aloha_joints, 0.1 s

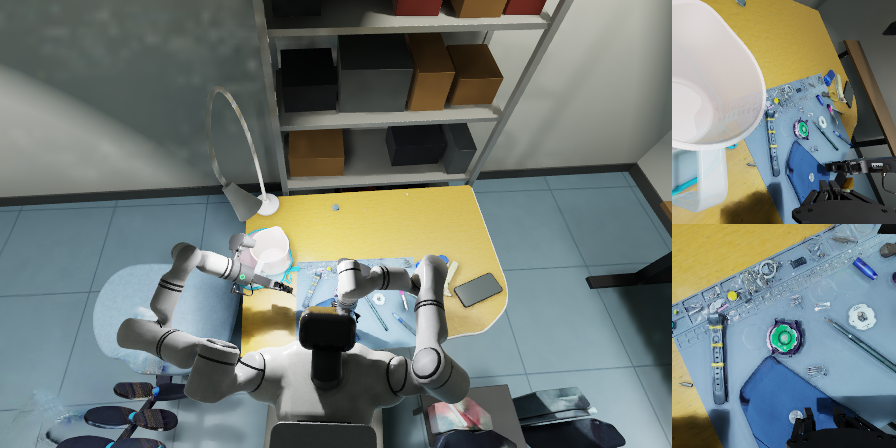R joints 73 101 -121 -108 -105 -109 298, 212 -50 56, 1 0 -100, -35 -94 0, 28. L joints -20 -77 86 97 72 90 -187, 270 123 140, 0 -76 -65, -36 -60 71, 4. Camera -152 -3 1195, 53 -1 -85, 3 -100 3
[-0.354, -1.342, 1.507, 1.700, 1.263, 1.576, -3.269, 0.06, 1.280, 1.758, -2.119, -1.883, -1.827, -1.894, 5.207, 0.46]

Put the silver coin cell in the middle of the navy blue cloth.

[-0.354, -1.342, 1.507, 1.700, 1.263, 1.576, -3.269, 0.05, 1.259, 1.698, -2.111, -1.921, -1.786, -1.886, 5.195, 0.45]
